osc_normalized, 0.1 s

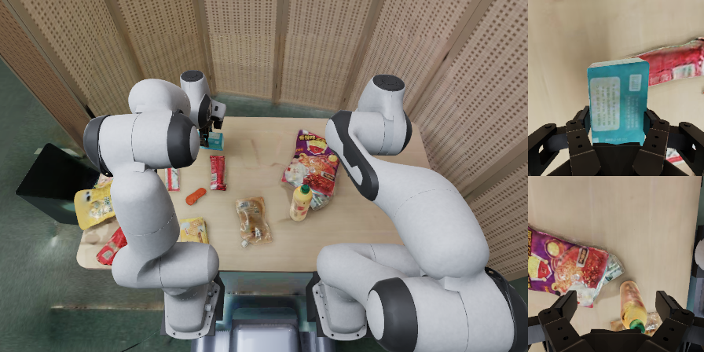R 327 -254 315, -1 2 -100, -100 2 1, 85. L 558 233 115, 0 0 -100, -99 14 0, 53. Camera -194 15 1151, 49 0 -87, 0 -100 1

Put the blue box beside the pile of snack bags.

[0.000, 0.000, 0.000, 0.000, 0.000, 0.000, -1.00, 0.003, 0.050, -0.001, -0.001, 0.001, 0.013, 0.68]
